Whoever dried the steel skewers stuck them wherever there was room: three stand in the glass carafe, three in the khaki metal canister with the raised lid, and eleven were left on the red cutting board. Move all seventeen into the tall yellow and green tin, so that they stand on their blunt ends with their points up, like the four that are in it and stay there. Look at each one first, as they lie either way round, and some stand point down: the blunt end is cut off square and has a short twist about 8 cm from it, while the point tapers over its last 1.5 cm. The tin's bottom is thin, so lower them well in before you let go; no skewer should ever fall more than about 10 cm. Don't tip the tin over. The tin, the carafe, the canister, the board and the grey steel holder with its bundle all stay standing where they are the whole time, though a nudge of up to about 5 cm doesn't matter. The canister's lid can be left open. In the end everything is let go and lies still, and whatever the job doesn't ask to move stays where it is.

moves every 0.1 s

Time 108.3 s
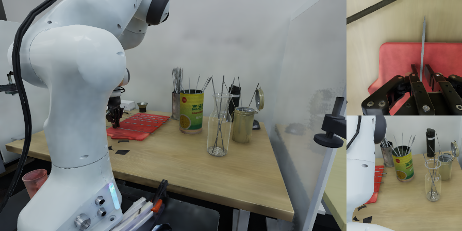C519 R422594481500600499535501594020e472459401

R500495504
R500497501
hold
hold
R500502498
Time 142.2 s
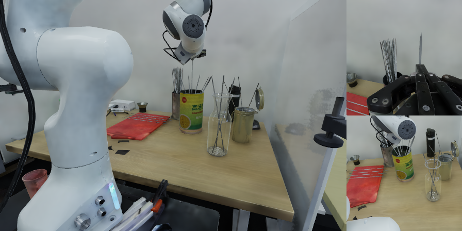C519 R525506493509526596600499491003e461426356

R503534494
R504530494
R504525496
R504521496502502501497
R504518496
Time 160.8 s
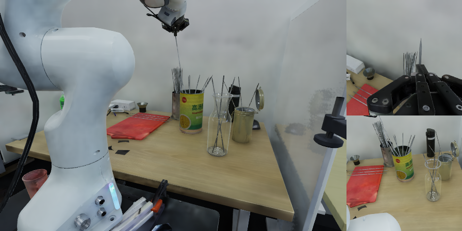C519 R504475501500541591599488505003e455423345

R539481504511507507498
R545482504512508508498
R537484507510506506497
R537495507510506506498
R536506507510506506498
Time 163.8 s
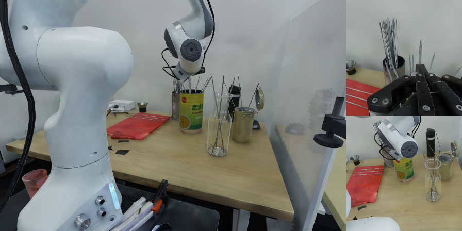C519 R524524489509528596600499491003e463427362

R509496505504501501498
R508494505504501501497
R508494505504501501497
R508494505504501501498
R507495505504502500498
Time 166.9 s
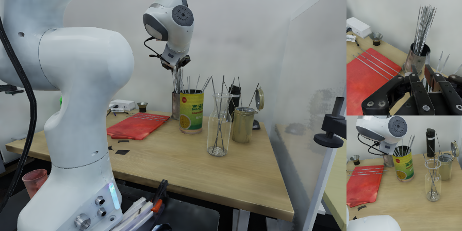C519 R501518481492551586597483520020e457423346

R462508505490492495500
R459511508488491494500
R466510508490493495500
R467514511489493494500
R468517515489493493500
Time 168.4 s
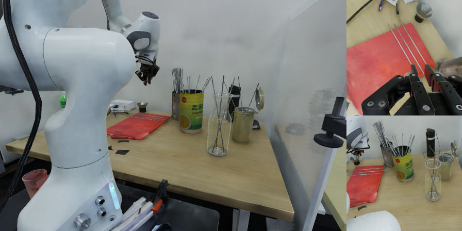C519 R463539498483584552576477561020e452429367

R472533528487490493500
R482525522491493495500
R485526522491493495500
R484528523490492494500
R481531525488491493500
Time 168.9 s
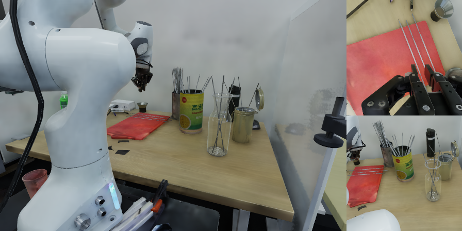C519 R455549505484590540566480572020e450435379

R484526523490493494500
R484529525490493494500
R484531525489493493500
R483534527488492492500
R486528524490493493500
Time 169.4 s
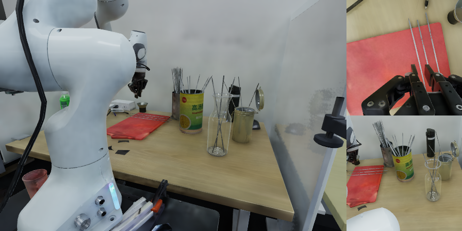C519 R447560513486595526557486581020e446444392

R486529526490493493500
R485531526490492492500
R484533529489491491500
R487528525491493492500
R487530526491493491500
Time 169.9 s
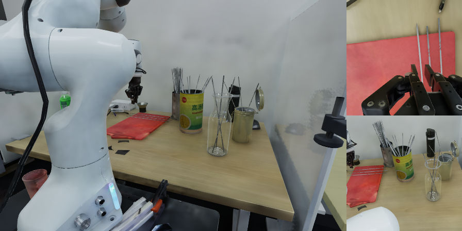C519 R440571520490599514547492588020e443457403

R488533526490492491500
R487534527489492490500
R490529524491493491500
R494529521494496493500
R498527517496498494500
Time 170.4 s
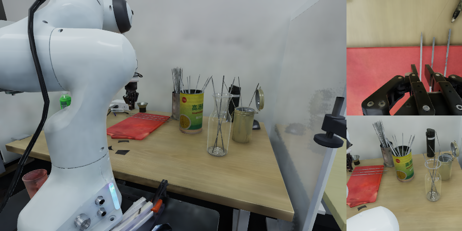C519 R434582526495600502538499593020e440474412

R502524513498499495500
R503520510498499495500
R503516507499500496500
R503511506499500496500
R504509504499500496500
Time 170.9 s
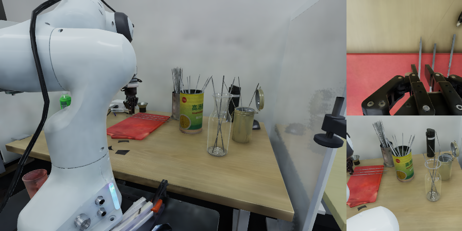C519 R433590529497600501536500593020e440483415

R504507504498500497500
R504507503498501497500
R504508503498501497500
R505506502499501497500
R505504502499501497500
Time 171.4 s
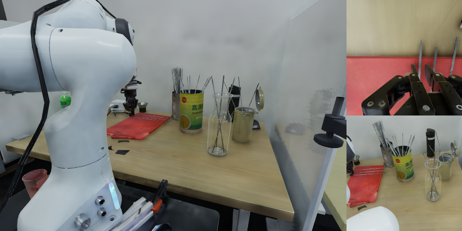C519 R433594530497600500536500593020e439487416

R506501501499501497500
R506498501499501497500
R506498500499501497500
R506498500499501497500
R505498500
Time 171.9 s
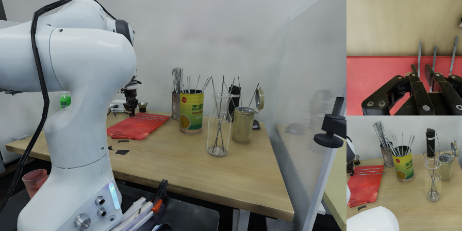C519 R434593530499600500536500593020e439488416

R504499500
R502500500
hold
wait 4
R499503499
R499506499
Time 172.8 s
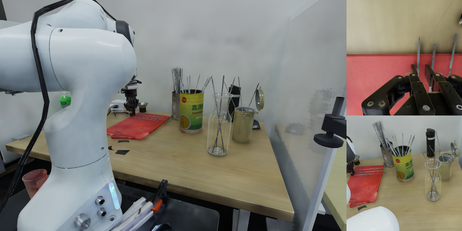C519 R434594530500600500537500593020e440489416

R499506499
R499507500
R499507501
R499506502
R499506502
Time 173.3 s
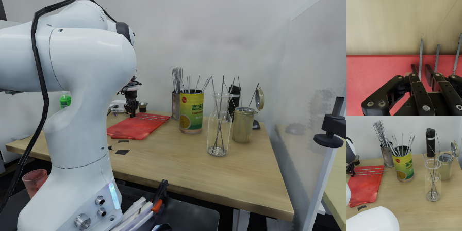C519 R434596529500600499537501593020e440490417

R499504502
R499504502
R499504502
R499504502
R499504502
R499504502
R499504502
R499504502
R499503502
R499503502
R499503501
R499503501
R499503501
R499503500
R499503500
R499503500
R499503500
R499503500
R499503500
R499503500
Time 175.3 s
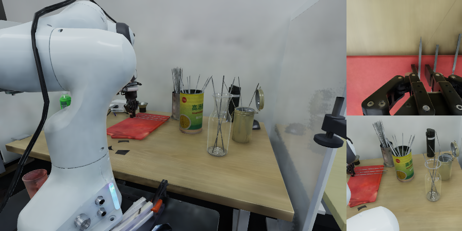C519 R434596530500600500537500593020e440490417

R499503500500500500480
R499503500500500500480
R499495500500500500483
R500488499500500500492
R500472499
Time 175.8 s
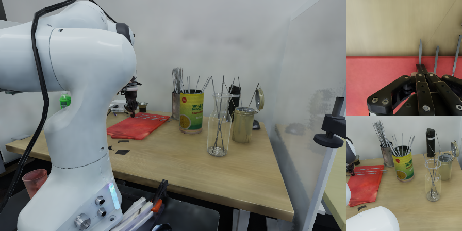C519 R434596530500600500537500593003e439490417

R500456498
R501457497
R501462494
R501473490497500500498
R502482487496500500498
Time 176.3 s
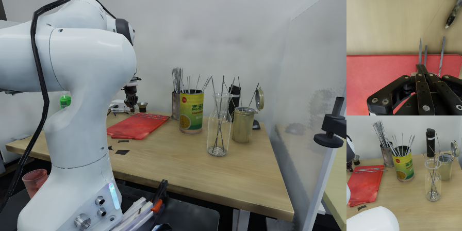C519 R434588533500600503537497593003e440487416

R502486486496500500498
R502486486496500500498
R502486488497500500498
R501488491
R500492493
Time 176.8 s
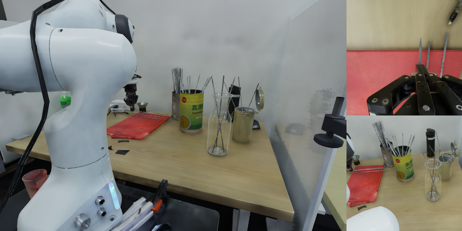C519 R434585530500600500537499593003e440484415

R499497496
R499501498
R499503500
R499503502
R499501504
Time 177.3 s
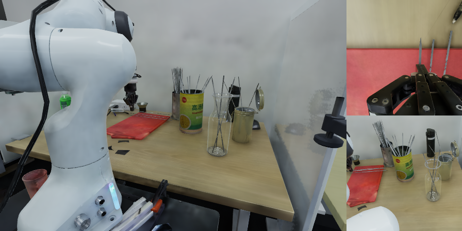C519 R434585529500600499537501593003e440482415

R499500505
R500500505
R500500505
R500500505
R500500505
R500501504
R500501503
R500502503
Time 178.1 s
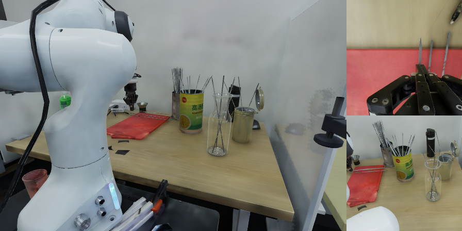C519 R434584529500600500537500593003e440482415

R500502502
R500502502
R500502501
R500502501
hold
hold
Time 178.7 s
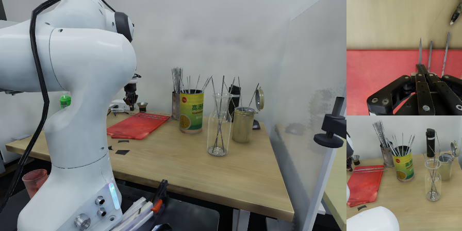C519 R434585530500600500537500593003e440482415

hold
hold
hold
R509478496504504503497
R517456491509509506497
R524436484512513509497
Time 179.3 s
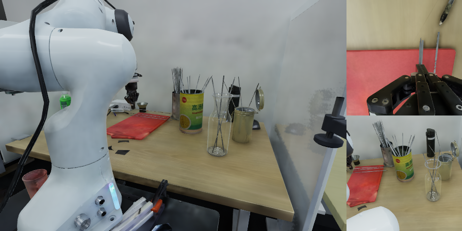C519 R436580533499600508539493592003e441479413

R527422472513516512498
R519439467508513510497
R516440460507513511498
R514441460509513512498
R516436461512515513498
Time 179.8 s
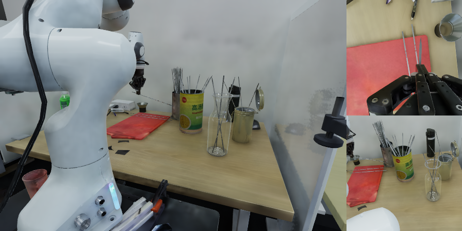C519 R446556531492597525553483583003e445456402

R519429460513516513497
R520426459513516514497
R520425459514516514497
R520426459514516514498
R520427460515516514497
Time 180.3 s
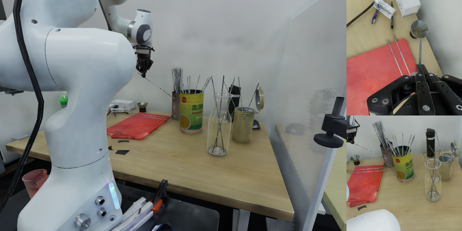C519 R457528526486588546570476567003e450438385

R522430460515516514498
R525431461516516514497
R529435462516516513498
R532437463516516513497
R535442464517517513497
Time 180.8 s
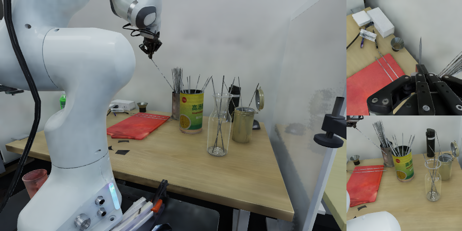C519 R468503520485574565584476548003e453429368

R537446465517517513497
R541451466517516513497
R545454467516516512497
R552458467516516512497
R558461468516516512498
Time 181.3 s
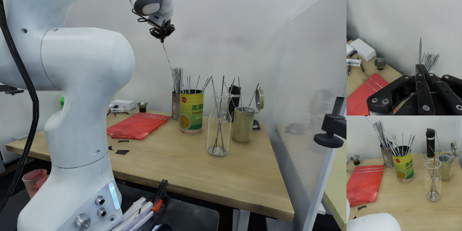C519 R488481513492553585596481521003e454425355

R554471471514514511497
R549478474512512509497
R544483477510510508497
R530489483508507506497
R530491485508507507497
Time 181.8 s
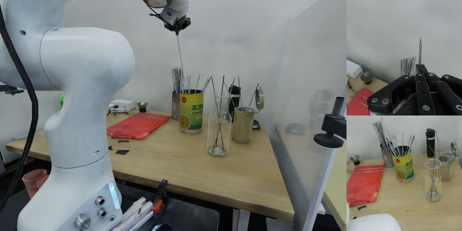C519 R507473506500540592599488505003e456424350

R533490487509508507497
R540489487510508508497
R533491490509506506497
R531502489509506506497
R530514489509506507497
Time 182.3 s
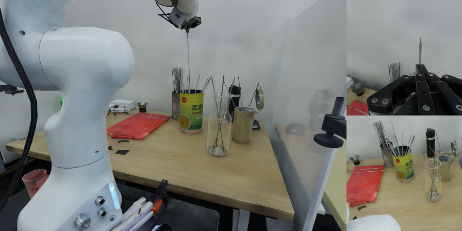C519 R520471501508530595600494494003e457424350

R529521489508506507498
R522533489506504505497
R512542488503502503497
R504548487502500503497
R499538488
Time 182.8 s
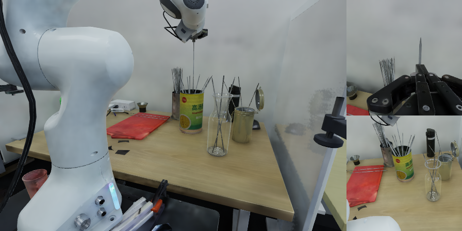C519 R527482499511526596599498489003e459425353

R498537487
R497538486
R496543485
R497536486
R498538486
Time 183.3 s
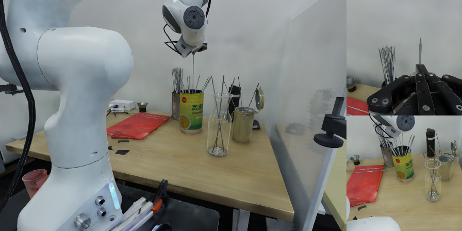C519 R527498496510526596599498490003e461426356

R498539486
R497542485
R498536487
R498532487
R498527488
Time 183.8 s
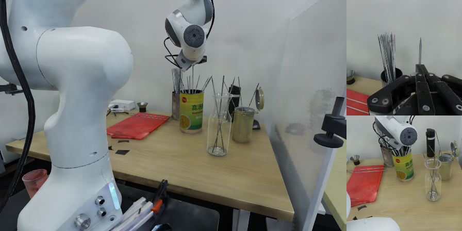C519 R526512494509526596600499491003e462427360

R498523489
R499520489
R499517490
R499513490
R499511491502502502498
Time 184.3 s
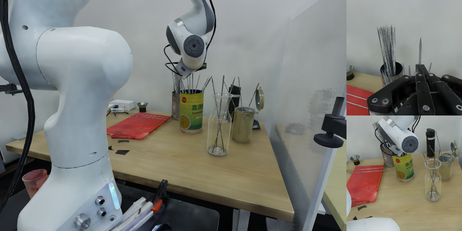C519 R526519492509526596600499491003e463428363

R499510491502502502498
R499510491502501502497
R499510491
R499508491502501502497
R499505492502502502497
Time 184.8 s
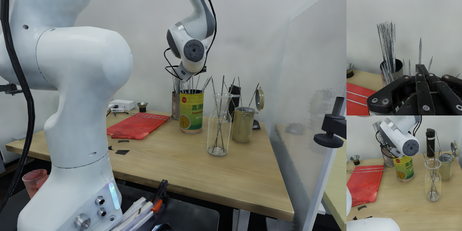C519 R526522492509526596600499491003e464428364

R499502492502502502497
R499500493502502502498
R498500493502501502497
R498500493502501502498
R498499493
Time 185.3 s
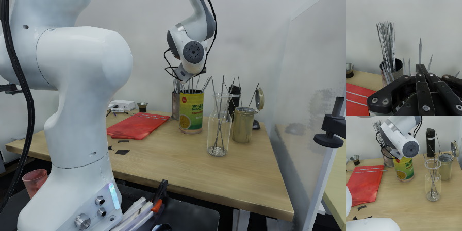C519 R526523491510526596600500490003e464429364

R499498494
R499497496
R498496497
R498496498
R498497499
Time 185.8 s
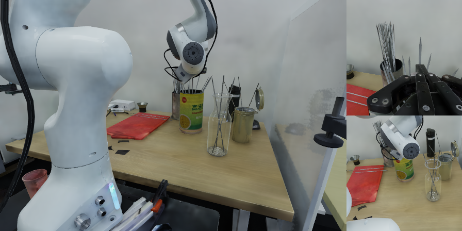C519 R526523490510525596599501490003e464428363

hold
hold
hold
R500502501
R500502501
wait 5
R500501501500500500517
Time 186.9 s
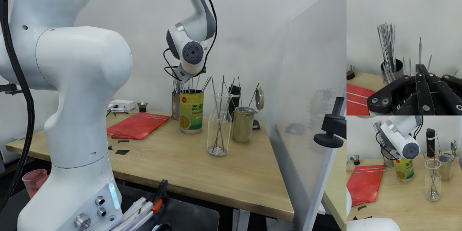C519 R526522490510524596599500490004e464428362

R500501500500500500517
R499497488499499499516
R499493476498499498507
R494489463493494495500
R490484452488489492500
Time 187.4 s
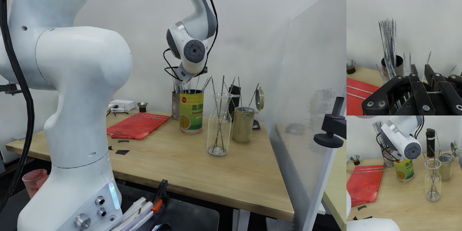C519 R525523485507529596600497494020e463427359

R490483460490491494500
R481487464489490494500
R470497467487489493500
R472502475489491495500
R466509485488491495500
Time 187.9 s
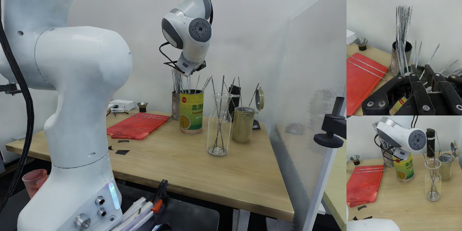C519 R518521474498542591599486509020e460424348

R462515494488490495500
R461519498487490494500
R460523504486490494500
R462525507486490493500
R465526510486490493500
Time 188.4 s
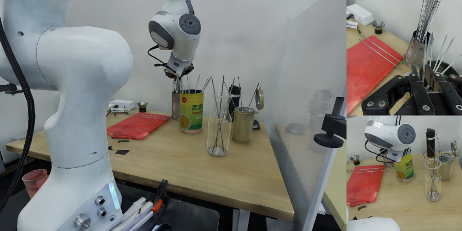C519 R503529474489555583595481526020e458424348

R469530515486491493500
R472533519486491493500
R475533525486491492500
R478534530484489490500
R480535533483488489500
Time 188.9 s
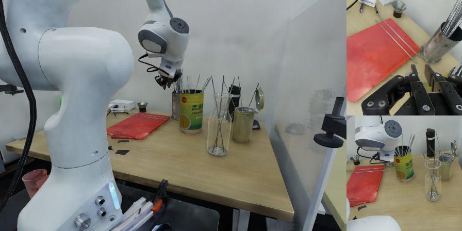C519 R490540479482570569587478545020e457426357

R482536536482487488500
R484536539482488488500
R491527533487492490500
R492527535488492490500
R492528536488491490500
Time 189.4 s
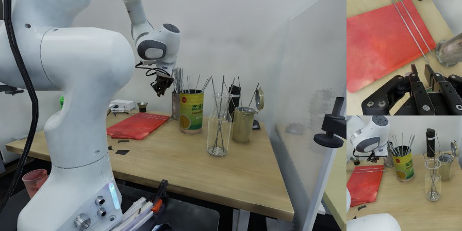C519 R483552488481584550575479563020e456430371

R494524533489493492500
R493527536488492492500
R492529537487490492500
R495526535488491492500
R495528539488491491500
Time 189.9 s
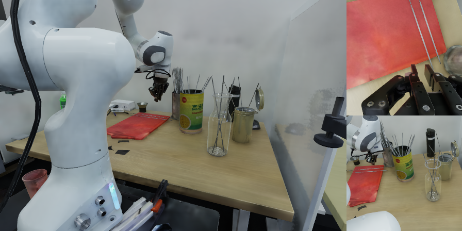C519 R478561497484592535563483576020e454438384

R494531541487490491500
R494529540488491491500
R495531543488491490500
R495532544487490489500
R496531543487490490500
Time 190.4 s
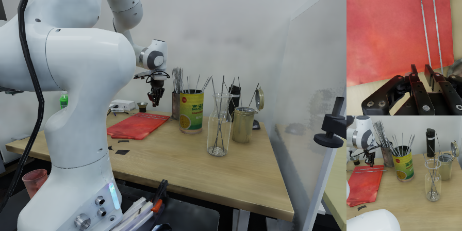C519 R474572507488598518550490586020e451450397

R498533544487489489500
R500535543487489488500
R502532539488490488500
R507530531492493490500
R510527523495496492500
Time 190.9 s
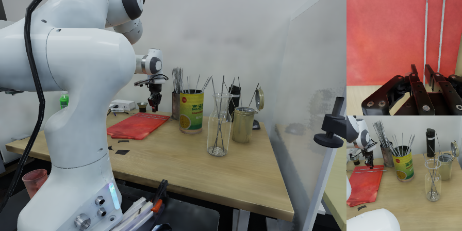C519 R472584517495600503538499592020e450467409

R513522516497498494500
R513517512498499495500
R512512510498499496500
R510509508499499496500
R509507507499499496500
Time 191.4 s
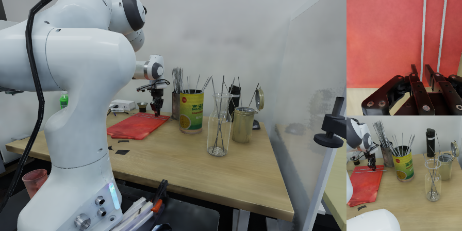C519 R476591519497600501538500593020e451474413

R508507507499499497500
R507507507499499497500
R507507507499498497500
R505505506499498497500
R504502506499498497500
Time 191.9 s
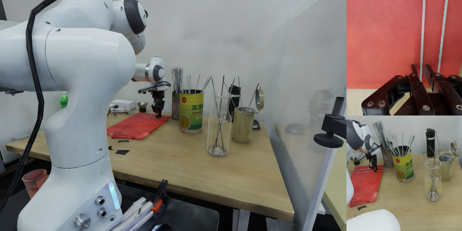C519 R477593519498600500538500593020e452476414

R503500506499498497500
R502499506499498497500
R502498505
R502498505
R502499504
